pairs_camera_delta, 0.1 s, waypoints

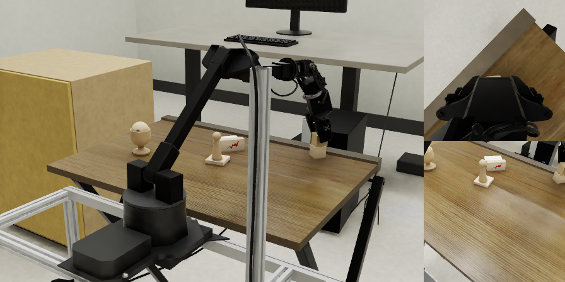R 250 -19 1215, 30 88 37, 18 33 -93, 41. Camera 449, 0 -94 -33

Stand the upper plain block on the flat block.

position x=-2 y=+0 z=+2 rotation rx=-0.4 ry=-0.3 rz=+0.3 grip=+1
